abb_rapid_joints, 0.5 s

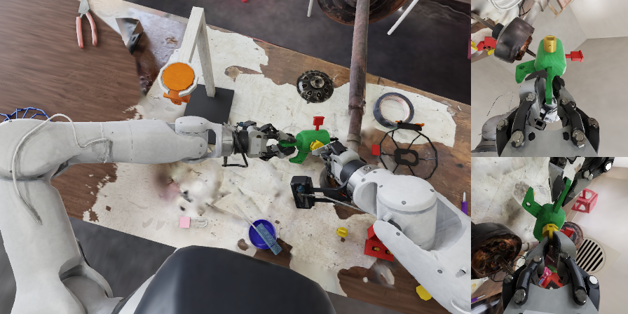R joints -107 37 130 -124 -48 -36 18, 435 -144 241, 55 40 -73, 56 47 68, 4. L joints 159 54 -148 -102 -143 -6 -25, 447 -75 206, 26 -96 -11, 76 13 64, 9. Camera 203 4 833, 27 7 -96, 26 -97 0
T_ROB_R: MoveAbsJ [-106.8,36.9,130.0,-123.6,-48.0,-36.4,17.6], vmax, fine, tool0;
T_ROB_R: g_MoveTo 4.3;
T_ROB_L: MoveAbsJ [158.7,54.3,-147.8,-102.5,-142.6,-6.3,-24.9], vmax, fine, tool0;
T_ROB_L: g_MoveTo 8.7;

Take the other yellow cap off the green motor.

T_ROB_R: MoveAbsJ [-102.4,40.1,124.1,-123.9,-116.9,-26.8,-23.9], vmax, fine, tool0;
T_ROB_R: g_MoveTo 0.0;
T_ROB_L: MoveAbsJ [158.7,54.3,-147.7,-102.4,-142.7,-6.3,-24.8], vmax, fine, tool0;
T_ROB_L: g_MoveTo 0.0;
